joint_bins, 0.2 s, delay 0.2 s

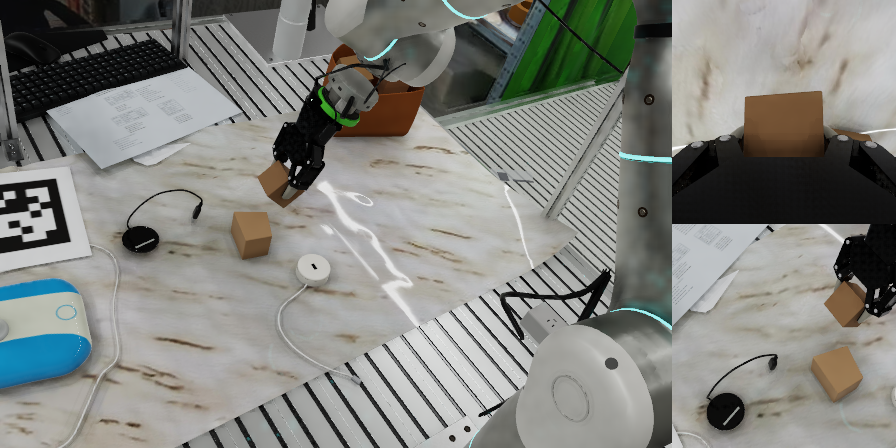R joints -10 -37 3 97 31 44 67, 635 -72 65, 5 32 -95, -99 13 0, 56. Camera -33 464 831, 49 -52 -70, -54 -81 23

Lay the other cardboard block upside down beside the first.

157 135 113 149 101 147 156 45
